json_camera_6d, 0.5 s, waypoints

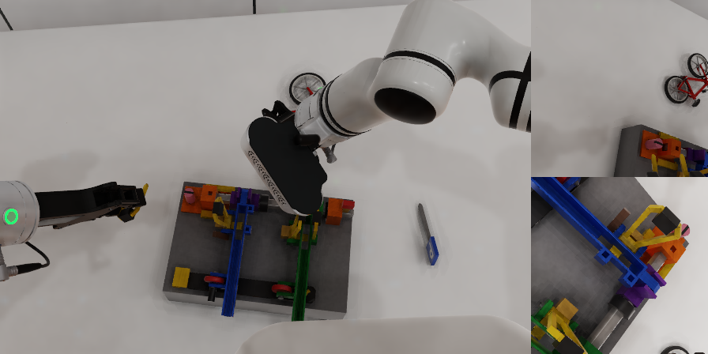R 11 -40 748, -32 13 94, -55 -83 -7, 17. L -157 28 640, 45 -2 89, 85 -30 -44, 29. Camera 753, 0 -43 -91
{"right": {"position": [0.011, -0.040, 0.748], "rotation": [-0.769, 0.540, -0.343, -0.551, -0.831, -0.074], "gripper": 0.017}, "left": {"position": [-0.157, 0.028, 0.640], "rotation": [-0.281, -0.952, 0.119, 0.847, -0.304, -0.435], "gripper": 0.029}}

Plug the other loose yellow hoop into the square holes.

{"right": {"position": [0.011, -0.040, 0.748], "rotation": [-0.769, 0.539, -0.343, -0.550, -0.832, -0.074], "gripper": 0.017}, "left": {"position": [-0.107, 0.013, 0.613], "rotation": [-0.568, -0.653, 0.501, 0.582, -0.749, -0.316], "gripper": 0.000}}
